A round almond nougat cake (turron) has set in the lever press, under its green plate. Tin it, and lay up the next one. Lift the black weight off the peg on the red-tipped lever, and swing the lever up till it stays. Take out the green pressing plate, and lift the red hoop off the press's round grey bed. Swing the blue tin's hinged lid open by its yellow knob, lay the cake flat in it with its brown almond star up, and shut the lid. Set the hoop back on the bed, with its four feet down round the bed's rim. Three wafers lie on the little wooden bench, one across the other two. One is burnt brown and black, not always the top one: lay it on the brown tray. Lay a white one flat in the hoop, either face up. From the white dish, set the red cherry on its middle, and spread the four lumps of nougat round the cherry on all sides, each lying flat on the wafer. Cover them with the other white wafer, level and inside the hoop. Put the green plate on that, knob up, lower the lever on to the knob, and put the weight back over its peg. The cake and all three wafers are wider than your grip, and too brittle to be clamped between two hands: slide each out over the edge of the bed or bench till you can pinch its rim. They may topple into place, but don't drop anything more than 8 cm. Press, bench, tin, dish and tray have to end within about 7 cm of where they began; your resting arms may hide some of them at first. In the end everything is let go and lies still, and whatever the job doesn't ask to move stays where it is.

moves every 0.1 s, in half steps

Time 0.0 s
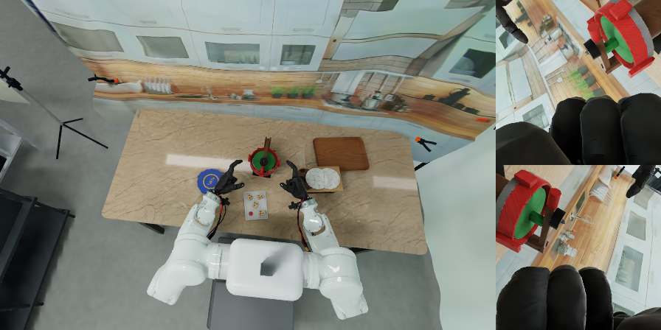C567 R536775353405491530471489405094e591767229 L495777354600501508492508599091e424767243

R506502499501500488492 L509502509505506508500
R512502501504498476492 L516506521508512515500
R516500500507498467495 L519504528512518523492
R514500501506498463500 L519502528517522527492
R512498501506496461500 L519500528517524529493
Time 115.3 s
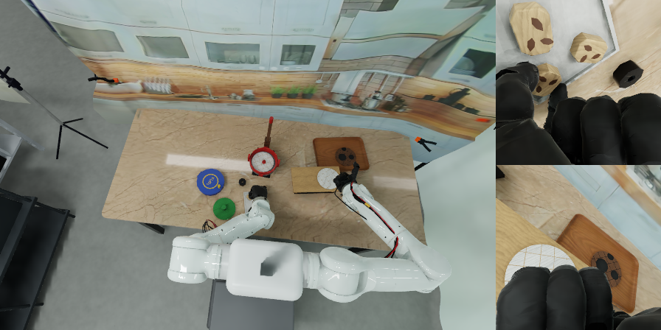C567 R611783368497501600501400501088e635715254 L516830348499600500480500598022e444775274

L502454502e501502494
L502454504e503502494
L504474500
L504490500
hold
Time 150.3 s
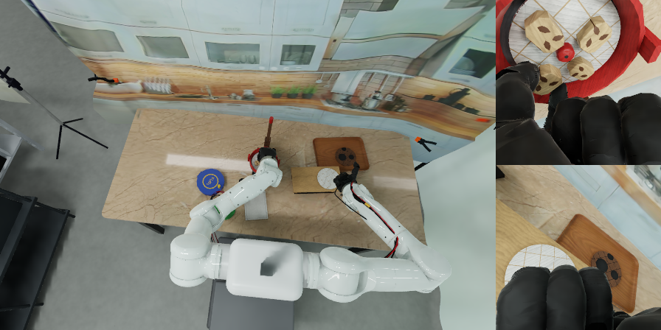C567 R611783368497501600501400501089e635715254 L528804389512599504476499597021e457762304

L505518508
L502516502
L504516498
L504518498
L502518498
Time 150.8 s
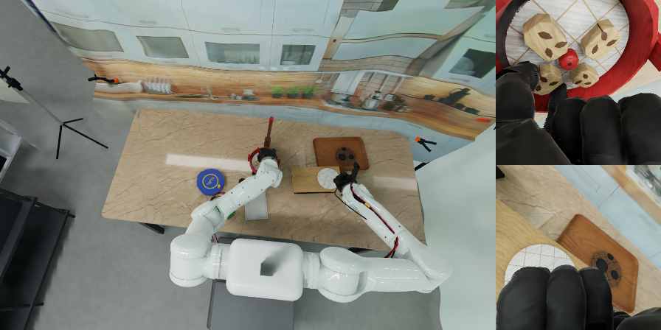C567 R611783368497501600501400501089e635715254 L528808390512599504476499597021e459763304

L502514498
L502508498
L504502498
hold
hold
hold
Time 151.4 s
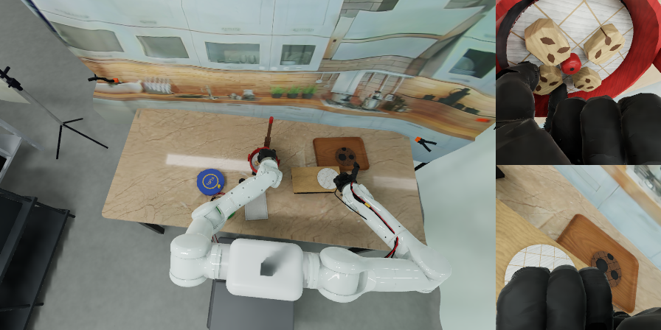C567 R611783368497501600501400501089e635716254 L528809390512599504476499597021e459763303

hold
hold
R478508502 L500502500500500498514
R458516502 L500502500500500498513
R432520503 L498502498498500500507
R424518503 L498498500
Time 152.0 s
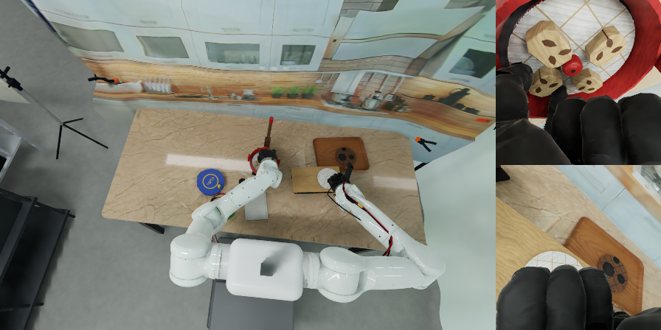C567 R603786369498501600500400501089e634720257 L528809390513599503476500597028e459763303

R432512505
R456522502502498502500 L500472502
R474538503 L498446502
R488538497 L489438493504506500500
R494524499 L478454482504510498500
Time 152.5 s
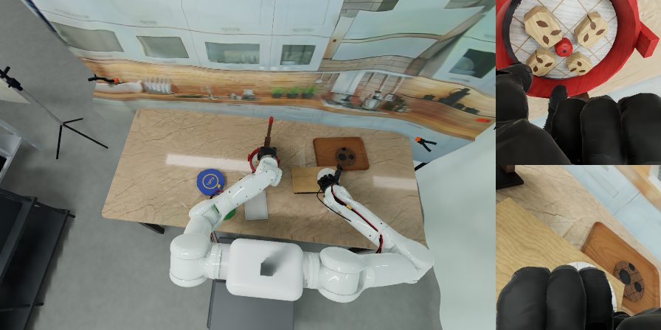C567 R594792370497500600500400500089e631727261 L527800389513599503479500598028e456762305

R500512500 L474472478500508498500
R498510498 L478480480498506500500
R498510498 L483480486500506500500
R498506500 L489490491
R500506500 L489496491500502500500
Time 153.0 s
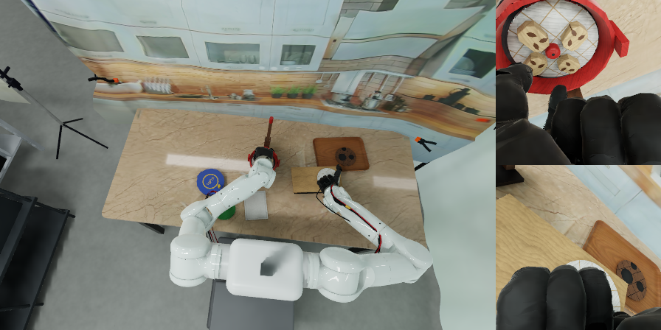C567 R594793370497500600500400500089e631728261 L523796385514599502483500599028e448763303

R500508500 L491498489500504500500
R498510500 L489498489
R498510498 L487498489500504498500
R498510498 L489498489
R498512498 L487498491500504500500
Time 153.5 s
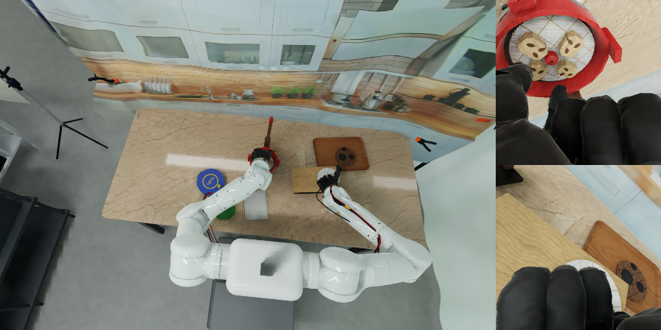C567 R594794370497500600500400500089e631728261 L521795382514599502486500599028e444763302

R500512496 L493498495
R499512494 L496498498
R499512494
R499512494
R499512494
R499512494
R499512494
R499512494
R500512478 L482506484500504498500
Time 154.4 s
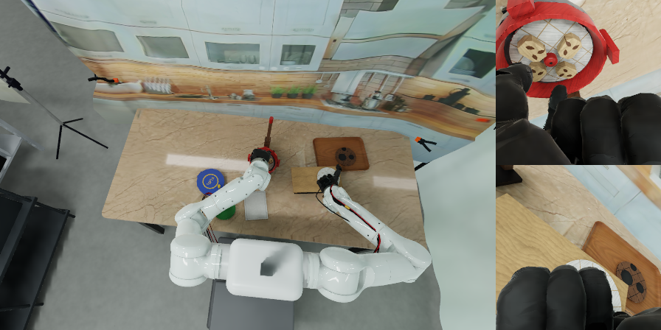C567 R594794370497499600500400499089e631728261 L520795382514599502488500599028e443763301

R500512462 L467512467498508498500
R500512456 L450518457498512500506
R500512460 L447516451500518498506
R501512466 L452514458500516498500
R501512466 L450514459500514498500
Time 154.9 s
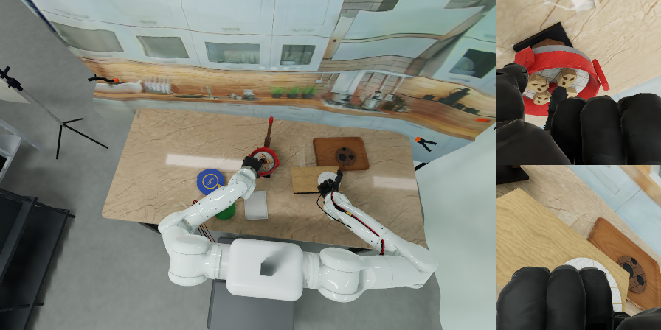C567 R595794363497499600501400499089e633724257 L509798370517598499502501600033e426763291

R500512462 L447512453500518498500
R501512466 L450512457500516500500
R501512466 L450512459500514500500
R501512464 L449514453500516498500
R501512468 L450514457500514500500
